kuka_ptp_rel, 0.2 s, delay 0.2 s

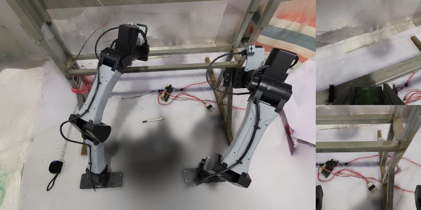R joints -31 76 113 -76 -25 -19, 285 -339 440, 82 0 -57, 0 -100 0, 98. L joints -29 115 141 -57 -8 -5, 480 16 407, 81 -28 -51, -33 -95 0, 30. Camera -138 -32 927, 52 -1 -85, -4 -100 -2

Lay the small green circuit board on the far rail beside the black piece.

R: GRIP(98.2)
L: PTP_REL {A1 0.02, A2 -1.47, A3 -4.61, A4 3.64, A5 0.02, A6 0.01}
L: GRIP(0.0)
